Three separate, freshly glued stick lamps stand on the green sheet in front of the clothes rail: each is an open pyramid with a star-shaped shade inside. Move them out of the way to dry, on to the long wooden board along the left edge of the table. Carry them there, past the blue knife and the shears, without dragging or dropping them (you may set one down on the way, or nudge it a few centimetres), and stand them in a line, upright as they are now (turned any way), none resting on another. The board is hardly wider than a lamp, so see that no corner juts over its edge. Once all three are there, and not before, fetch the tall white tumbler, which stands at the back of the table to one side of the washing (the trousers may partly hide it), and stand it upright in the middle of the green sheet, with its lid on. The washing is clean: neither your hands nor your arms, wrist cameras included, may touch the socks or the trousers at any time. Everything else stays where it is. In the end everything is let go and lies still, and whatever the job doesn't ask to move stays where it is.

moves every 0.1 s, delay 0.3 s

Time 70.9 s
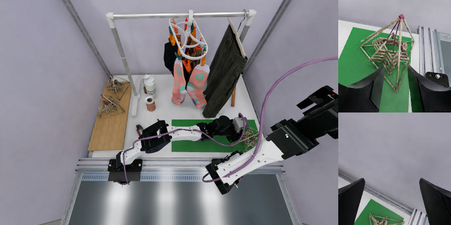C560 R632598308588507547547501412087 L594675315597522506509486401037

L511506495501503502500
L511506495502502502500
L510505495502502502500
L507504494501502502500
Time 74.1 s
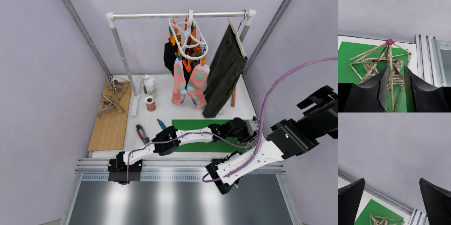C560 R632598308588507547547501412087 L610677312598521501504489401025

L503506503
L500505503500498503500
L499503503
L499502503
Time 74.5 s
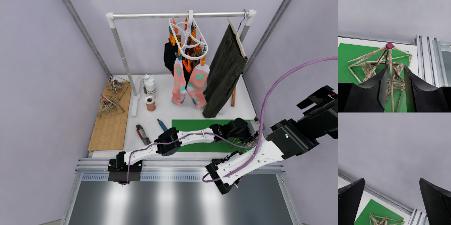C560 R632598308588507547547501412087 L612679312598522501504489401025

L499503503
L499503503
L500502502
L500502502
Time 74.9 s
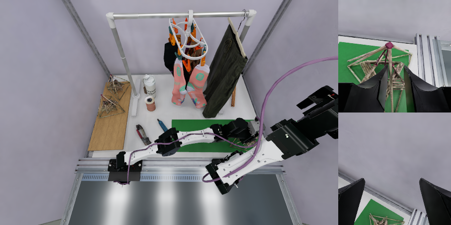C560 R632598308588507547547501412087 L612679312597523501504488401025

hold
hold
hold
hold
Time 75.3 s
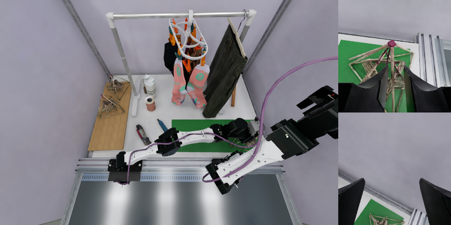C560 R632598308588507547547501412087 L612680312597524503505489401025

hold
L500498500500500499476
L500498500500500499476
L500498500500500499485
L500497500
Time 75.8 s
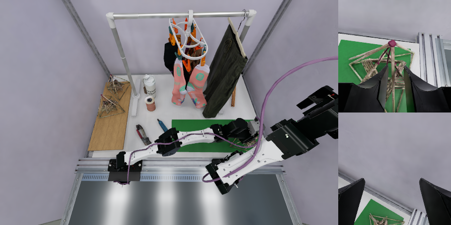C560 R632598308588507547547501412087 L612680313597524503506489401020

L499485500
L498473500
L492456500
L487441500
